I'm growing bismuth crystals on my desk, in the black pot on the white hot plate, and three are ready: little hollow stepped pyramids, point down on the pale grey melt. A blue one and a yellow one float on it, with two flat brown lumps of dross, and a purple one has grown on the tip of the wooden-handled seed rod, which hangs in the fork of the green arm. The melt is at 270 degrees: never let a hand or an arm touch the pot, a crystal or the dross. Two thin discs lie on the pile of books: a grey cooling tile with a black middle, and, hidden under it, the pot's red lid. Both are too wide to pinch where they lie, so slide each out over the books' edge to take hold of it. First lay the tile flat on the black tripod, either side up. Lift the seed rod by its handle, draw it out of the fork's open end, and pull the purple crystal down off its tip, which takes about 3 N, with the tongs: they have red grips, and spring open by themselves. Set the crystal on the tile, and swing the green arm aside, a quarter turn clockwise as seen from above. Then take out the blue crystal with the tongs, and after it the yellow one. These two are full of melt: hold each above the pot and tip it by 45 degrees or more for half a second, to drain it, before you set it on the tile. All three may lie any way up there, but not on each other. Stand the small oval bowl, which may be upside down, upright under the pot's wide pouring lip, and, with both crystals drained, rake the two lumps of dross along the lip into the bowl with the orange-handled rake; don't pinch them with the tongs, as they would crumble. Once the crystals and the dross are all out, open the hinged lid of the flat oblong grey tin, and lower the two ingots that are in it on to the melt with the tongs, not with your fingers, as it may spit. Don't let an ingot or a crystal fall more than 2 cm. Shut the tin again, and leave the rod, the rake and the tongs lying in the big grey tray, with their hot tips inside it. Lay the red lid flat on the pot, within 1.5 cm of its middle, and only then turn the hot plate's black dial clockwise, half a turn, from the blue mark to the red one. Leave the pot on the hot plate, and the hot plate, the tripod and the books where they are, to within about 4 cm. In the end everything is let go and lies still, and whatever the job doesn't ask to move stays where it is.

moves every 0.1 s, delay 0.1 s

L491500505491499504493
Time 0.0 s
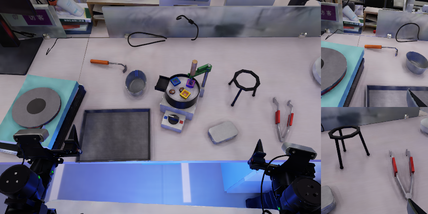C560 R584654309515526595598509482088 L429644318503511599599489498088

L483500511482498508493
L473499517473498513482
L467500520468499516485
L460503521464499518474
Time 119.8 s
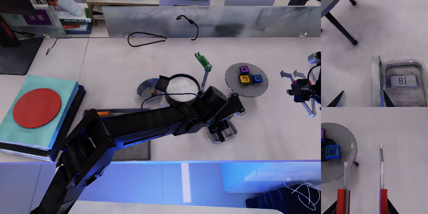C560 R602632343499574568600500501044 L551665338558569544537526411037

L504470492
L502476493
L499483495
L498491498
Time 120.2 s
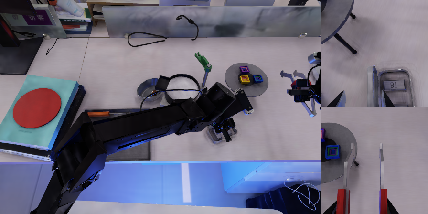C560 R602632343499574568600500501044 L553657335559568543536526410037

L498494500
L498495501
L498494501
L499494501
L499495501
L499494501
L499495501
L498495501
L499495501
L499495501
L499495501
L499495501
L499495501
L499495501
L498495501
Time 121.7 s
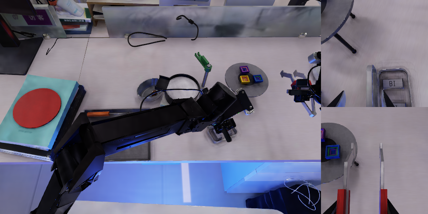C560 R602632343499574568600500501044 L553657335558568544536526411037

L499495501
L499497501
hold
hold
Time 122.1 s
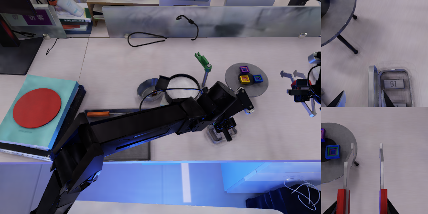C560 R602632343499574568600500501044 L553656335559568544537526411037

R493506492499498500500 L490493497499497499500
R487512485499497500500 L481487494499496498500
R476520473498493500500 L466478490499493495500
R469524467499490499500 L455473490498491493500
R463528459498486499494 L444474496498490491500
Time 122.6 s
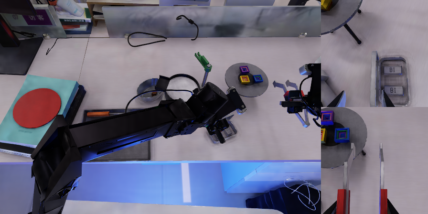C560 R592641332493576565599500511043 L539648330558566547545521413037

R462530456498485499494 L438477502498489489500
R461535457497484499494 L433484507497489489500
R461540460496484499500 L434487508497489490500
R463538474497486500495 L436487508497490490500
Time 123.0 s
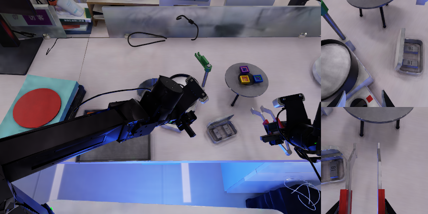C560 R578653318483579559596500528039 L515641334558562554559513421037

R464534486499489500500 L436488507497491490500
R473523497500493499506 L444490506498492491500
R482514502500497499500 L452492506498493492500
R493506504 L468496503498496495500
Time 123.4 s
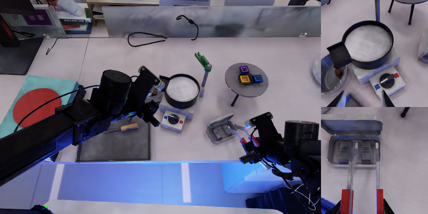C560 R566663314476580555591500540036 L491636337557556560571503430037

R498503502 L479498502498498496500
L491502499
L498503498
L500503499
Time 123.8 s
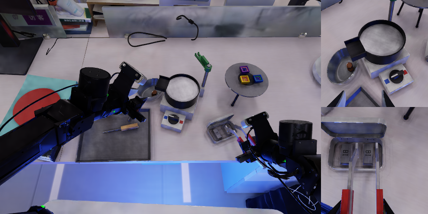C560 R566663315477580555592499540036 L487635338557555561572501431037

L501503499
L501503499
L500503499
L500503499
L501503499
L501504499
L500504499
L500504500
L501503500
L501503499
L501503500
L500503500
L501503500
L501503500
L501503500
L501503500
L501503500
L500503500
L500503500
L501502500
L501502500
L501502500
R499505503 L500503500
R497511506499501500500 L500503500
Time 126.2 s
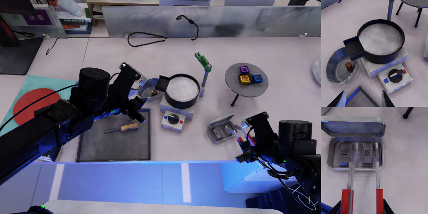C560 R566665315477580555592500539036 L487635338558555560572501431037

R497513505 L501502500
R498511503 L501503500
R500509502 L501503500
R500509502 L501503500
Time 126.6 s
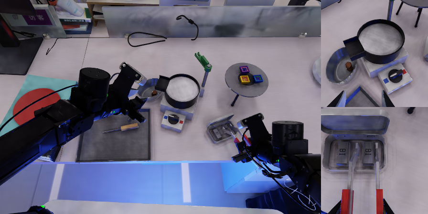C560 R565669316477581554592500539036 L487635338558555560572501431037

R500505501 L500502500
L500502500
R500500501500500500490 L500502500
L501502500
